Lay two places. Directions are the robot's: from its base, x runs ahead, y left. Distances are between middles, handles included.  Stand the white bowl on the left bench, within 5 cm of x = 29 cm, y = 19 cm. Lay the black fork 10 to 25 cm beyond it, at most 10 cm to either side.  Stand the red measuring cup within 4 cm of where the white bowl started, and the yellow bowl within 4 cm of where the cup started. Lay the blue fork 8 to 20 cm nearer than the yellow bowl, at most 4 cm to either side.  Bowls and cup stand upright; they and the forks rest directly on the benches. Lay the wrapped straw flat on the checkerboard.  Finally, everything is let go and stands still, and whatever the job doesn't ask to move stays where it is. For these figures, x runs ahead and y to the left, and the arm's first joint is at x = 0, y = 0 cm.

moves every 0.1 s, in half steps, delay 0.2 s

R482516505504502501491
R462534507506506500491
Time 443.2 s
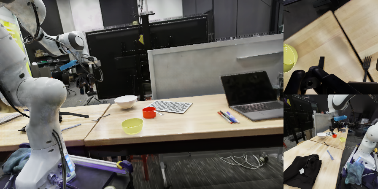C515 R414551473505597475420519557089e388444378

R441552508510508501478
R426566508512512502486
R434560504510510501488
R434560504511512499478
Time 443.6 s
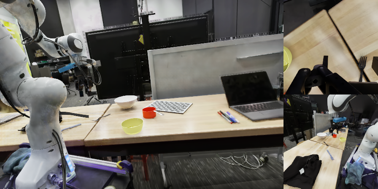C515 R409555475504598479421516559073e388444379

R433562506513514500481
R426566508515514500482
R438556503510512501490
R438556503510512501488
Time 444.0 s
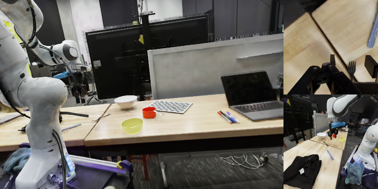C515 R401562476503599484423513563056e387444379

R437558505510512501489
R431566507512514502490
R440556504510512501500
R442558503510512503500
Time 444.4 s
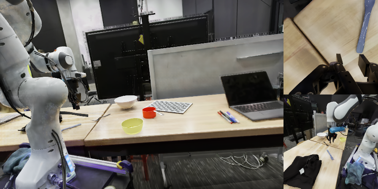C515 R392571478502599490426509567036e387444382

R449556503510512503500
R451554501508512502500
R460546500506510502500
R469542499504508501500
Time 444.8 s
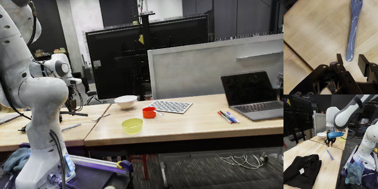C515 R382580480501600496429503571035e388443388

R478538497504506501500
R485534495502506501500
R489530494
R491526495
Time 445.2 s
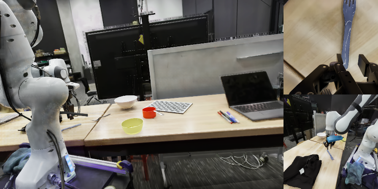C515 R378585480500600498431501572035e388443393

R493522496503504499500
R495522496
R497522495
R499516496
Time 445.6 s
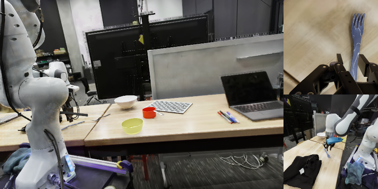C515 R377589480499600499432500573035e389443397

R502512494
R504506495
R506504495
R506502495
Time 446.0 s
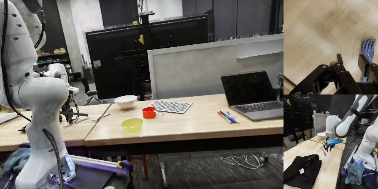C515 R376592480499600499432500574035e389444400

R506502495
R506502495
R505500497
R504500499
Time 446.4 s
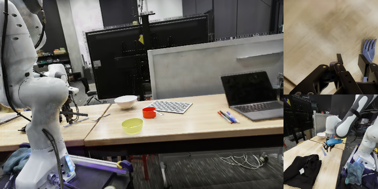C515 R376592480499600500433500574035e389444400

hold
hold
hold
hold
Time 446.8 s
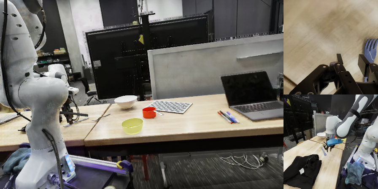C515 R376592480500600500433500574035e389444400

R505490523
R511482545
R517474572500498500500
R518472588
R516478581495496503500
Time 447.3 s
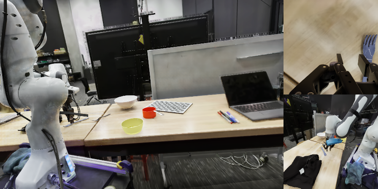C515 R377592482501600501433500574035e389444400

R514490576492498504500
R513502565492498504500
R511510558492496504500
R510512549493498502500
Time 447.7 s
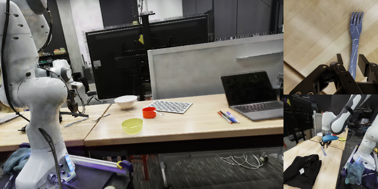C515 R380587494501600503432498573035e391444405

R508512540491498501500
R505510529491500501500
R505514518493500502500
R503518511493500502500
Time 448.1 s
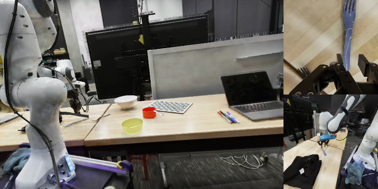C515 R381587501501600503430498572035e394446411

R505522506493500502500
R503524505494500500500
R504526508
R503522509
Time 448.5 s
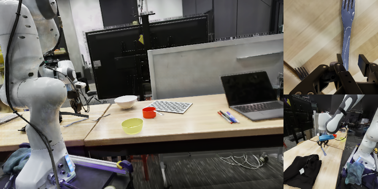C515 R381589502501600502430499572035e395446414

R501516509
R501510511
R501508511
R503506509
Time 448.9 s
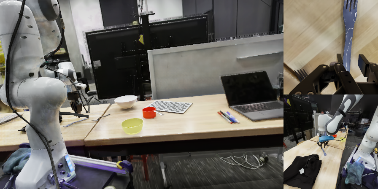C515 R382591502501600501430500571035e396447416

R503506509
R502506507
R498506506
R496504501
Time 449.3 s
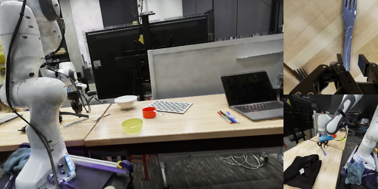C515 R382591502501600501431500572035e396447417

R496500499
hold
hold
R501498496
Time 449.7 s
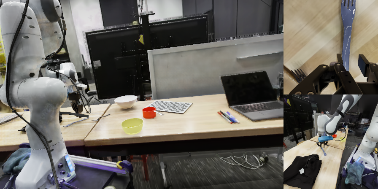C515 R382592503500600500431500572035e397448418

R503498497
R503498497
R503498497
R501498496
R501498496
R501514498
R501530498500498500500
R501540498
R498544499
R497540503
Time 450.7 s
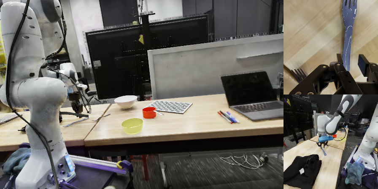C515 R382593503501600500430501571035e397448419

R494532506
R494524506
R493518508
R493514508
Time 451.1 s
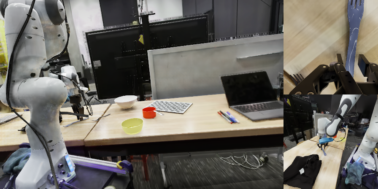C515 R383598502501600498429502570035e398449422

R493512508
R493512508503502503466
R493510508503502503466
R493510508503502503468
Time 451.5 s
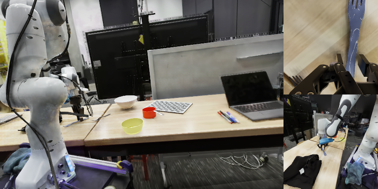C515 R383599502501600498429502570035e399450423

R493508510504502501477
R493508510504502501484
R494508506504502501484
R494508505501502503484
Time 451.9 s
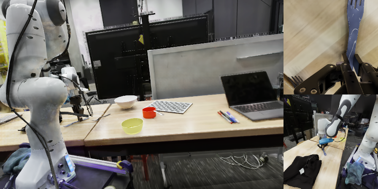C515 R383599502501600499429501570016e399450423

R496508501
R498508499
R498508499
R498508499
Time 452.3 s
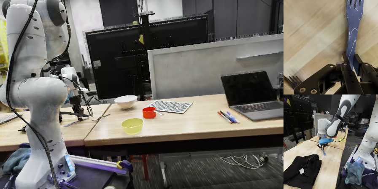C515 R382599503501600500429500571016e399450423

R498486499
R498464499
R499432497
R499400497
R501406492
R504424487
R506450481
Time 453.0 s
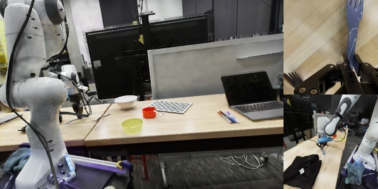C515 R381594505499600501431499572016e398449421

R507472479
R505480478
R505482478
R505482483
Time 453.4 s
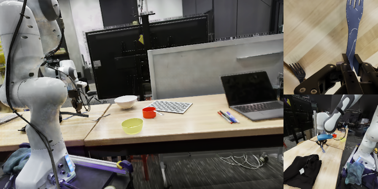C515 R381588505500600501431499572016e396447416

R506484487
R502490492
R501496496
hold
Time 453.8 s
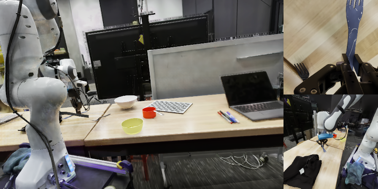C515 R382587504500600500430500571016e395446414

hold
R499504504
R499502504
R499502504
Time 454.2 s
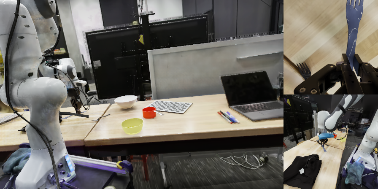C515 R382586503500600500429500571016e395446412

R499502504
R499502504
R499502504
R499502504
R520496496500508500490
R542488486500514500490
R569480476500522500490
R587472465501526498490
R581468463501524496490
R582464459501524496490
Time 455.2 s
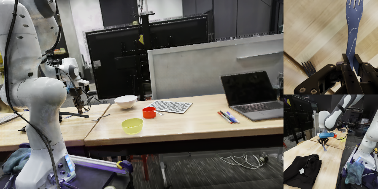C515 R387585502499600500435500576016e395446411

R582464455501524496490
R589464453501526498490
R575468457501522498490
R577470457501522498490
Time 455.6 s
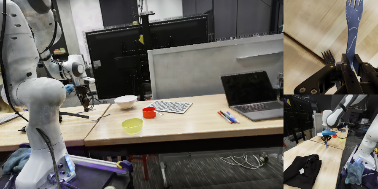C515 R399582498499600500445500584016e395444405

R577472457501524498490
R584474453501526498490
R572478460501524498490
R574480458501524498490
